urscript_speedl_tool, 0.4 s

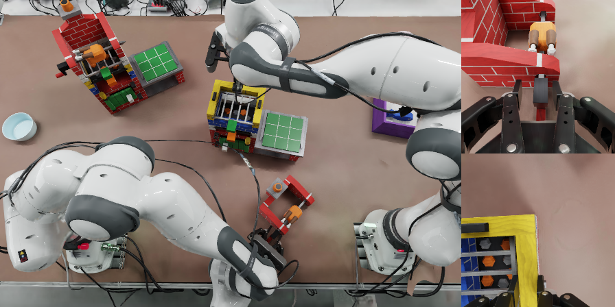R 32 784 501, 0 100 0, 20 0 98, 23. L 157 1025 48, 51 60 61, 74 5 -67, 41. Camera 1063, 0 95 32, 100 0 0

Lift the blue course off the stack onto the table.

speedl(in_tool([0.000, 0.000, 0.000, 0.00, 0.00, 0.00]), a=5) # right
rq_move(255) # right
speedl(in_tool([0.000, 0.000, -0.001, -0.01, 0.00, 0.00]), a=5) # left
rq_move(95) # left
